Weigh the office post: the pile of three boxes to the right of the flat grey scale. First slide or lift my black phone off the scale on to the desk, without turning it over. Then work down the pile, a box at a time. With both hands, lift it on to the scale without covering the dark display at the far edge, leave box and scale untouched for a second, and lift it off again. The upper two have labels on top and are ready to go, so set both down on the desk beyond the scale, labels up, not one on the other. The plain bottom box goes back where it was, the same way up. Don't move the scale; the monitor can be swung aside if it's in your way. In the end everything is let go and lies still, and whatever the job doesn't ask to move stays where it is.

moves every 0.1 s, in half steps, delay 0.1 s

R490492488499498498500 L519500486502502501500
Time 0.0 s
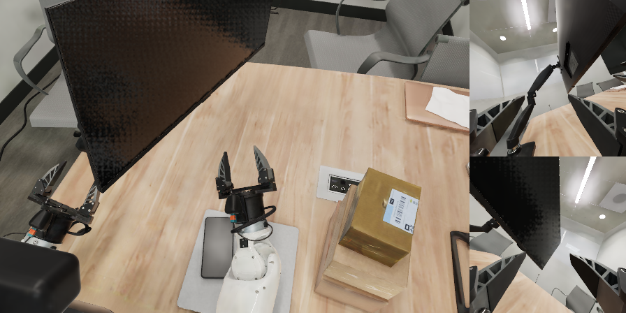C554 R504649369484453587584448488079e492666236 L412654356540462584591527469080e338627267

R481484478499494496500 L540498472503504503500
R474478470500492494500 L553498461503504503500
R473474466500492492500 L560498455503506503500
R474478468498492494500e522494462 L555498459502506501500
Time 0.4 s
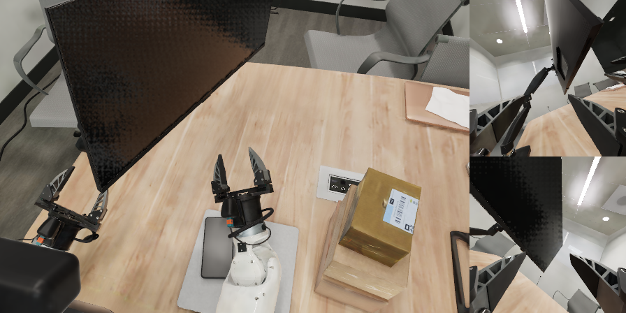C554 R500646364479454586583445491079e493666233 L419654351543461582589531467080e340630265

R475474464500492494500e526492459 L553490461504504499500
R473472458502490491500 L557482460504502501500
R476472461502490491500 L551480466504502499500
R481472456501492489494 L543464477505500494500
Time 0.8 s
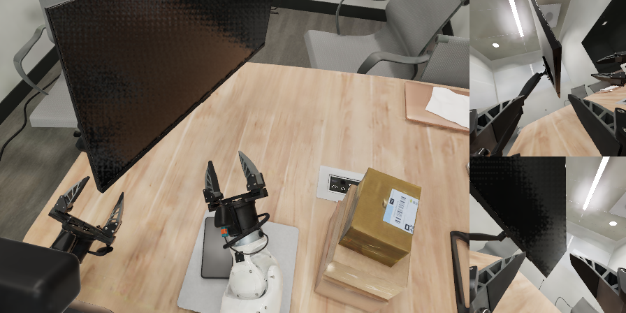C554 R494641356470455584580440497079e497664224 L431651342545459579588533466080e344635260

R483468449503492489494 L541448484505496494500
R488474458502494491500 L530452489505496494500
R495476462504494493500 L518446499504494491500
R498476457504494491500 L512434507505492488500
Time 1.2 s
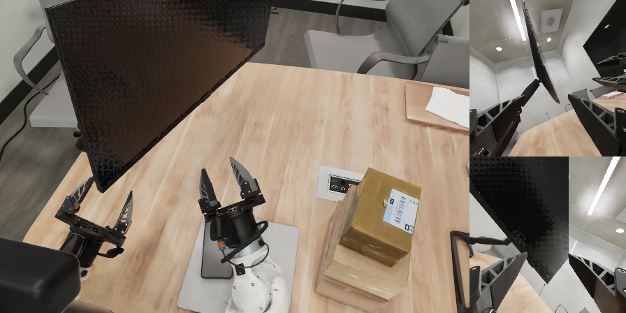C554 R492636348464456582576436499074e500662217 L437644340542456579590531470080e346639258

R498478459504496491500 L510430507505492488500
R506476463501496489500e537478464 L496440514505492490500
R515476464500498485500e549476463 L483440520505490490500
R530474474496502480495 L459456524504494493500
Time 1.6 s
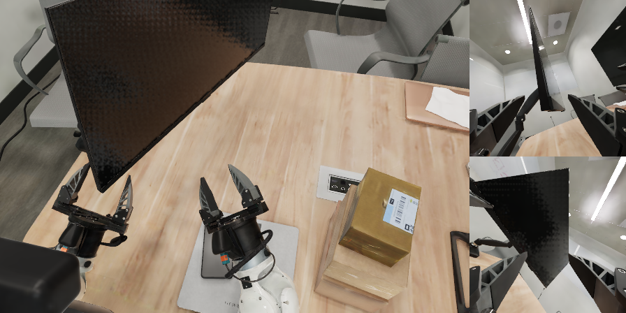C554 R492632340458458580572430501074e505658210 L438632342534451580594526476080e348640258

R542476486491504478495 L441472526505498494500
R533482490493504483500 L454488520
R529484493495504485500 L447492524
R534484494492504481500 L437494527502498499500
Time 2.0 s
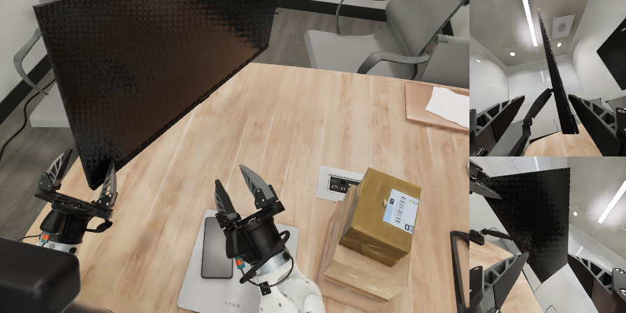C554 R499628338455467583562422502070e514654206 L429627346532448579594524477081e343634261

R536482496492504479500 L433492528504496499500
R531482493494502479500 L434494532
R531484491494500479500 L431496535504498499500
R529484492494500479500 L433496534
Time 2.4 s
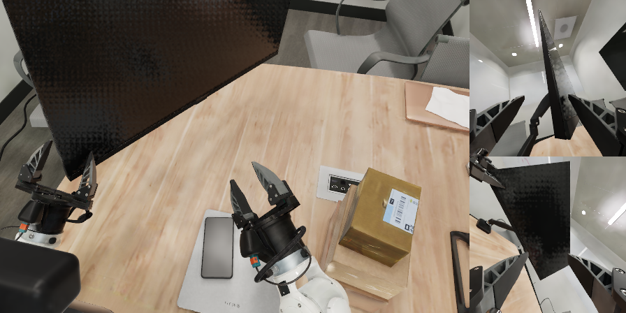C554 R506625336453478585551414506070e522650204 L417626351532447579595523477081e337624266

R524486491494500481495 L434496538504498499500
R520484490496498480495 L435496540
R518486491496498480500 L437496539
R514488490499498482500 L442496538504496499500e495482504
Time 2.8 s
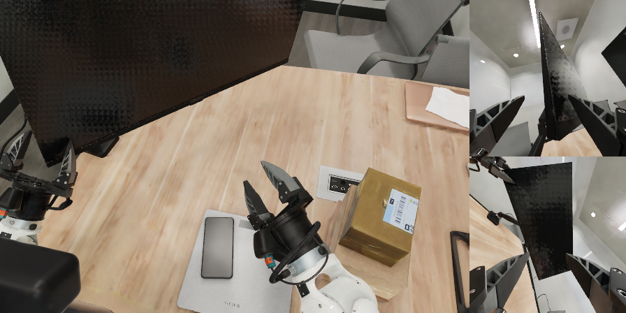C554 R511622335450488586538408509066e528646203 L404626358531445578595523478081e333614271

R507490490499496484500 L451496533e500498492
R504492491499496488500 L453498531
R504492493499498490500 L462498526502498499500
R502494493500498492500 L472500519
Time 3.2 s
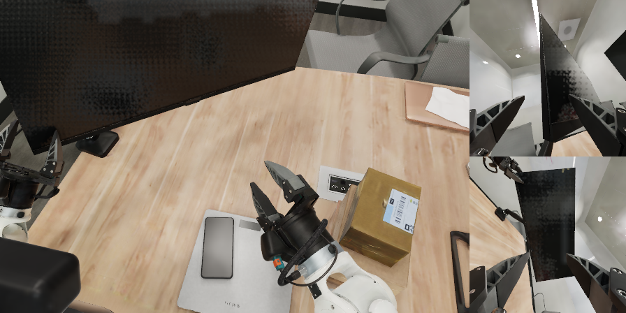C554 R513620333447494585529405511066e532643202 L396625364531444577595523478081e333611272

R501496496500496494500 L473500516e500506492
R499498496500496494500 L475500516e501510489
R501498498 L477500515
R501498498 L481500512501496498500
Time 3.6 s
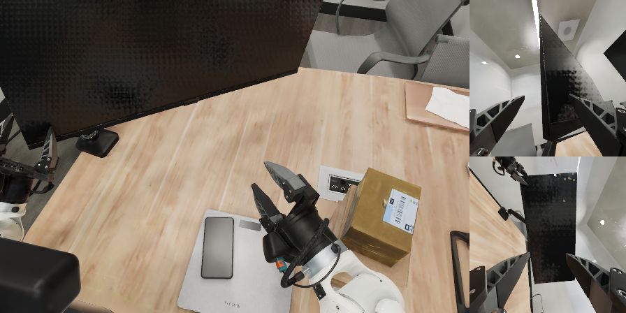C554 R513619332446496584524404511066e534642202 L393625367532443576595523478081e333611272

R501500496501498496500 L484500511
R499500496 L484500511
R501500498 L483500511
R501500498499500496500 L484500509
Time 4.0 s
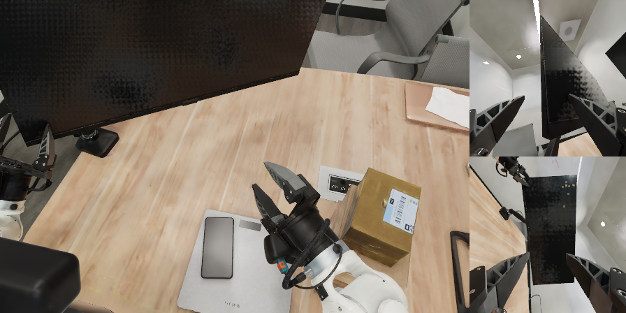C554 R514618331445496583522403511066e534641202 L391625368531443576595522478081e333611272

L488500508
L493500504
L493500504
L495500504
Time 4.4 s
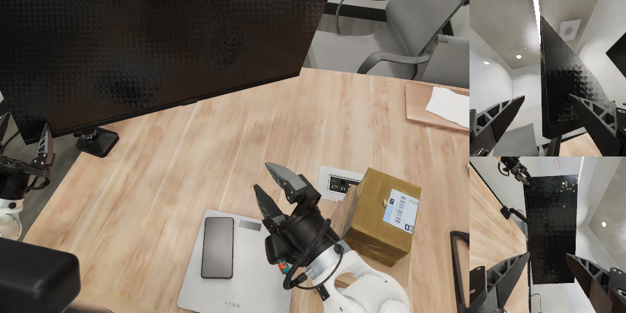C554 R514619331445498583521403511066e534641202 L390625369531443576595522479081e333611272

L495500504
L494500502
L494500502
L495500504
L495500504
L494500502
hold
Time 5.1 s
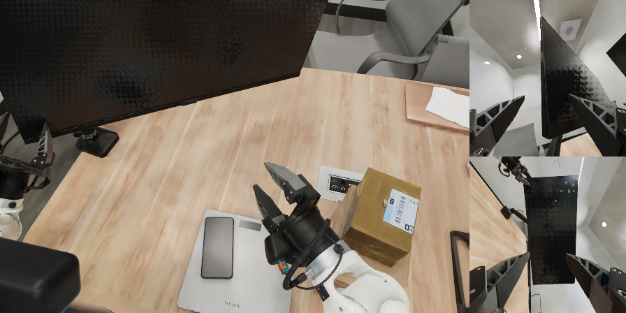C554 R514619331445498583521403511066e535641202 L389625369530443576595522479081e333611273

hold
hold
hold
R504494501501500496500 L494520487
R508486500504498491500 L490540472
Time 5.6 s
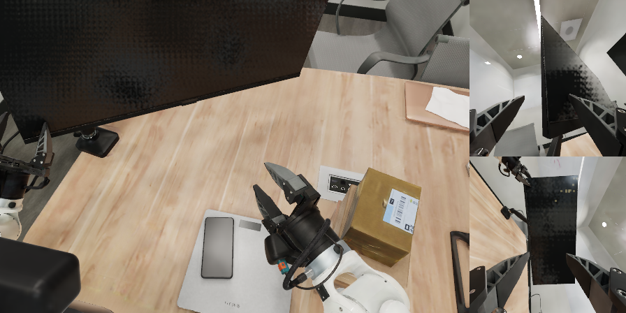C554 R514618331445498583520403511066e535641202 L388626369530442576595522480081e333612272

R514480498505498488495 L491560463
R518478497505500488495 L495564462
R516482499504502493500 L499550469498502501500
R521480500502502493500 L522542483490502501500e503508495
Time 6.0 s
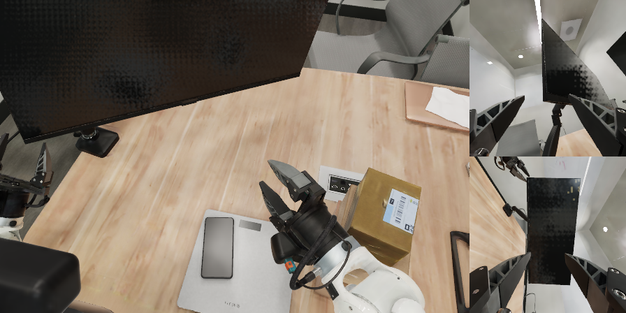C554 R516615331444500583513401509062e538639203 L386637362529443577596522480081e335619265

R529476500502500493500 L543542491484502503500
R534474502 L565534500478504502500
R537478504501504498500 L574524510475504501500
R532480503 L576514511478506502500
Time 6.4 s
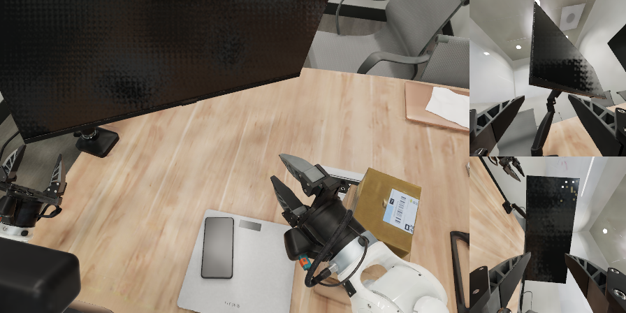C554 R521610331444501583509401507062e541637204 L393645362529454584595521479081e336621266

R532480503 L574516512478504502500
R535478504499502498500 L577516513478504502500
R536478502 L576514511477504500500
R534478502501504498500 L576514511477504500495
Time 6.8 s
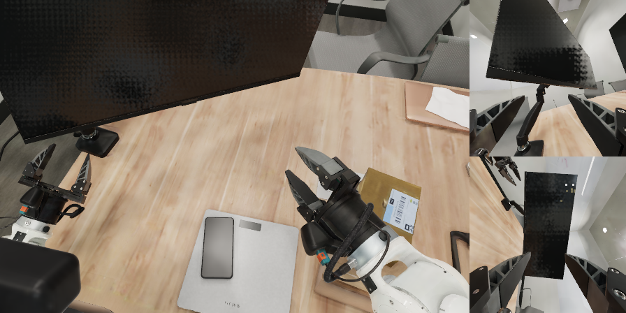C554 R527606331445502584509401508062e544635206 L406649366530470590595520475081e336623269

R536478502 L578514510477506500495
R534478502 L574514510477506500500
R536482502499504498495 L574514510478506502500
R536484502499504498495 L579514508476508503500
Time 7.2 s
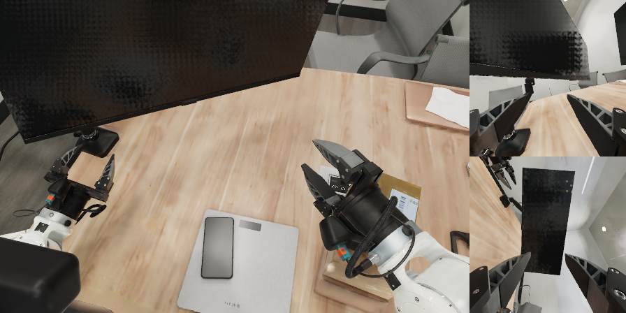C554 R533602331447502584507401507061e547633207 L420654369532487594594517470076e339629270

R534484502 L573510506480508502500
R536486502500504500500 L571510502480510502500
R538486501500506500500 L575516501476512503500
R534488501 L569508501480512502500
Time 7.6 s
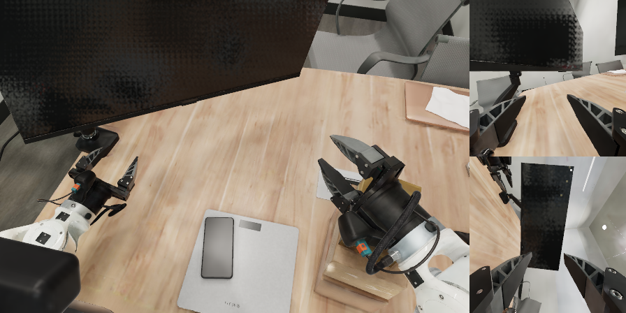C554 R540599332448503586507401508058e550631208 L433659371536505593592514464076e344637272

R534490501500504500500 L568508499480514504500
R537492499499504498500 L574516495478516504500
R531494499 L563508494484514503500
R531494499500504500500 L562510492483516505500
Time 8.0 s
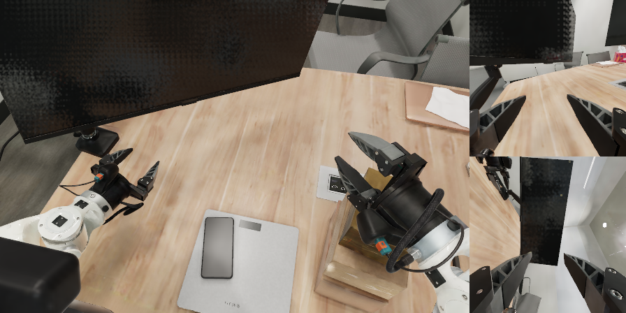C554 R546597332451504587507401508058e551629209 L445663371543521588588511454076e350643276

R537496498500506500500 L571518492477518507500
R529498498 L555510494485514505500
R529500500500506500500 L554512491485516505500
R535500498498506501500 L564522485479522508500
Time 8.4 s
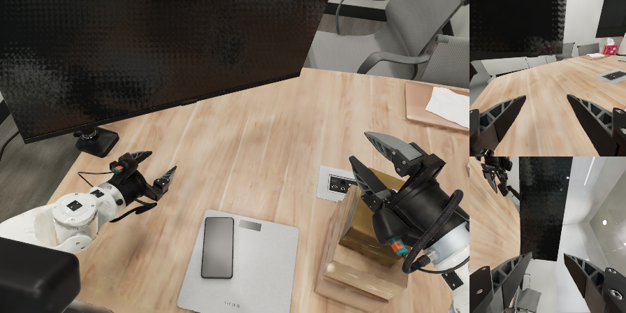C554 R552597331453504588507401508058e552629209 L456667370550535579583508444076e356647281

R529500498 L551508489487516506500
R529502498500504500495 L549510490488516508495
R535506498498506501495 L561522482480524510495
R543510496498508501500 L569520478480528510500
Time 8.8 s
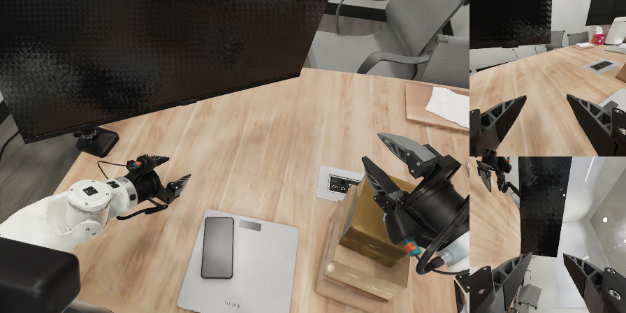C554 R557597331456505590507401509055e552628209 L466671368556548567575505434073e362650288

R541510496498506501500 L565520479481528512500
R540514494498508501500 L565522475481530514500
R540516494498508501500e495512506 L561522474484530515500e534478571
R539520491498508501500e493516504 L558524470484528517500e532470574
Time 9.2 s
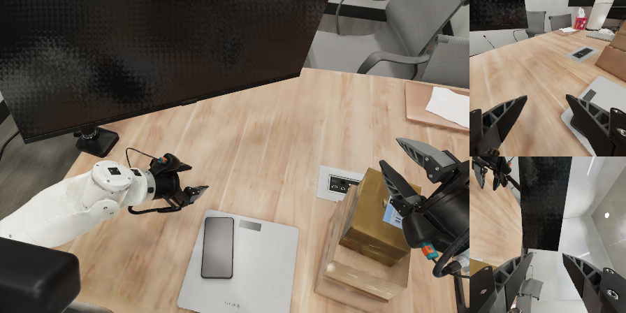C554 R565599330460506592508401510053e552628209 L479677363563562547560501420072e370650299

R541520490499508502500 L554524470485528519500
R540524486498508501500 L554524463487530519500
R539526484498510501500 L549524463487530520500e541458569
R541530482498510501495 L544524458490528522500e538434580
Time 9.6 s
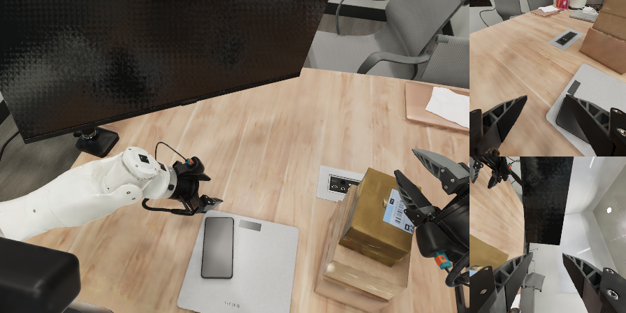C554 R572603328465507593508401511053e551630209 L489682356561575526543497410072e378644312

R540534480498510499495 L538524460493528525500
R541538476496510499500 L534528452493528525495
R540542474498512499500 L531528449495528526495
R541548469498512499500e473528493 L525530443498528528500e566420556
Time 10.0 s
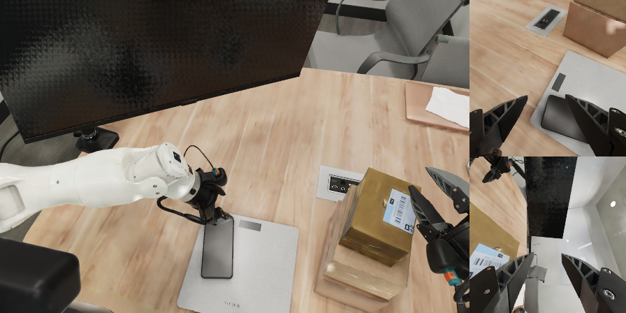C554 R580610324472510595508401513049e548633208 L497687347551585510526496403068e388632326

R537548468498512499500 L521528444498528528500
R523528481500508500500 L509518468501516516500
R520524482500506500500 L504514472502512514500
R519528480499506498500 L502516464500512515500e540458515
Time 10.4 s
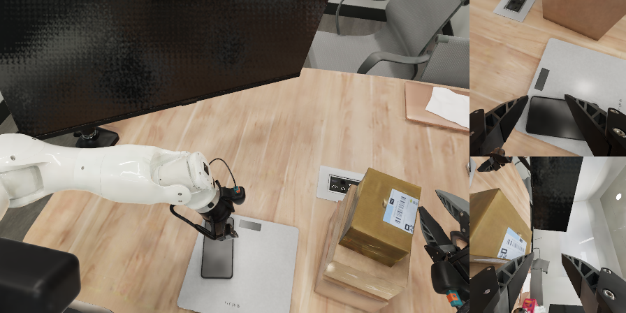C554 R585618319478512597508401514049e543637206 L501692338538592502512498401067e399620333

R521530479499508498500 L505512461502514514500
R516522485500506500500 L501512475503512512500
R511514488 L502510479500508508500e527468507
R512512490500504500495 L499506484500506506500e525464507
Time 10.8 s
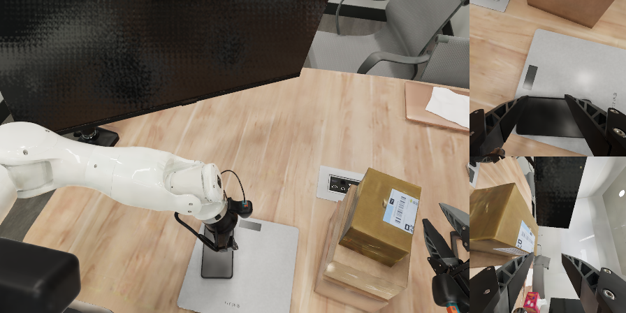C554 R588623316482513597507401514049e540639206 L501694332531595500505499400067e406615335

R510512491499504498495 L497506488502506506500
R508512491 L498506486502504506500
R508510491 L500506485501504504500e522468504
R508510491502504499500 L500504485501506504500e524456505
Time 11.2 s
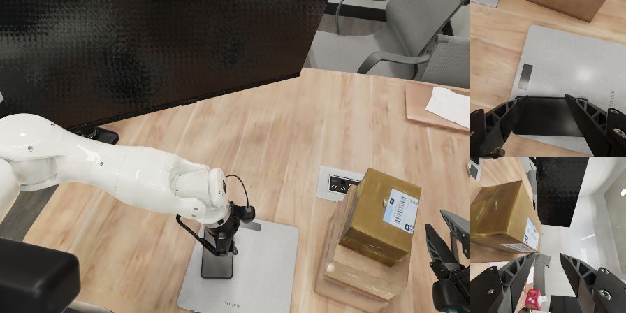C554 R590626314483514598507401515045e539640205 L501695329527596500503499400067e410610336

R508510493 L495504491502506506500
R505508494 L498506486499504504500
R503504497 L499504490e521468500
R503504497 L498504494e517468501
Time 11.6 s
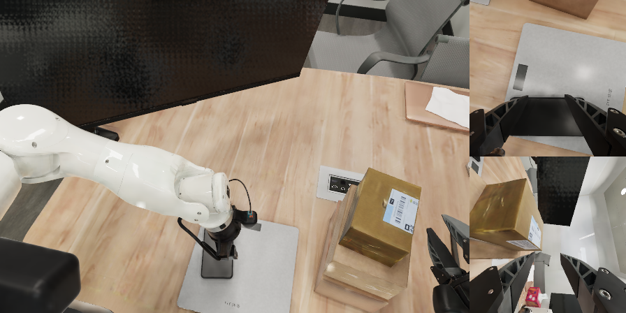C554 R591627313485513598506401514045e538642206 L502695327525597499501499400067e413605336

L496502501
L497502497
L499500496
hold
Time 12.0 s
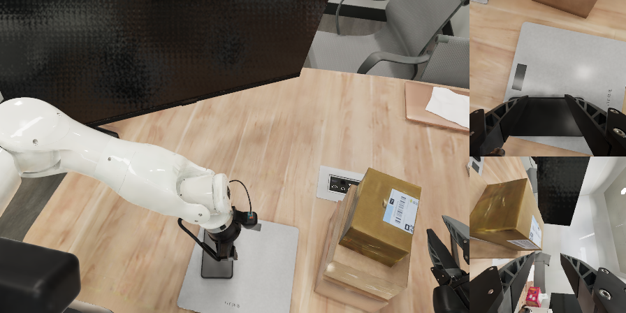C554 R591627313485513598506401514045e538642206 L501696327525597500500500400067e415602337

hold
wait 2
L501504498
L503510497
L506512498e524476497
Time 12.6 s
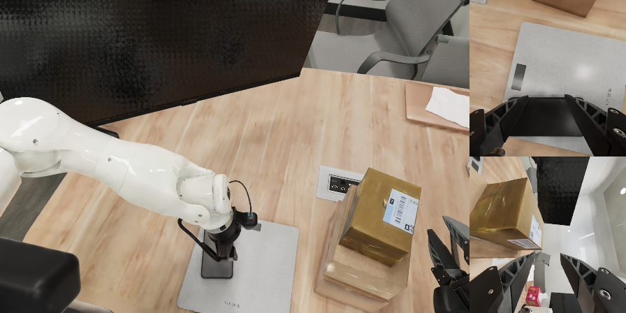C554 R591628312485513598507401514045e538642206 L502696327525597500500500400067e416601336

L504510499e526466497
L500506506
L501510504
L504512501e522486496
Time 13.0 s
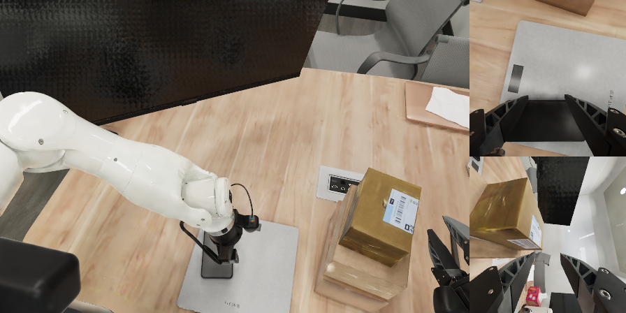C554 R591628312485513598507401514045e538642206 L503698326525597500499500400067e419597336

L502510499e522478496
L499508504
L501510504
L504512501501498502500
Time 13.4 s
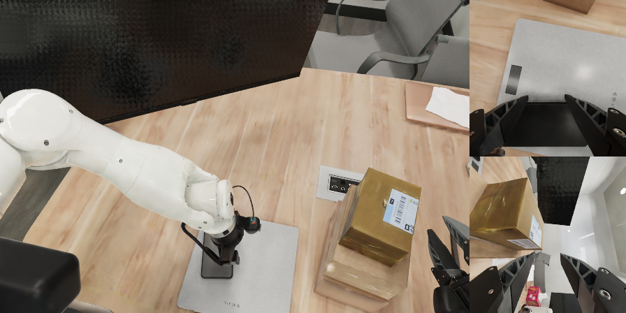C554 R591628312485513598507401514045e538642206 L503700326525597500499500400067e422595335

L502510499e515492495
L500510500e515488495
L499510504
L499512504
